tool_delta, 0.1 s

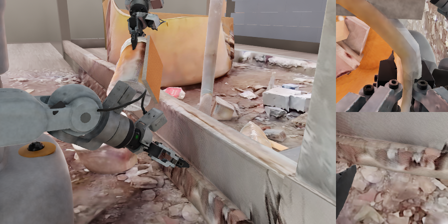R 23 337 626, 66 59 46, 58 0 -82, 92. L -114 106 966, -3 66 -75, -26 -74 -63, 10. Camera 611, 0 32 95, 100 -1 0

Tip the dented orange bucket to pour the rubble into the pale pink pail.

L491486489492517485490
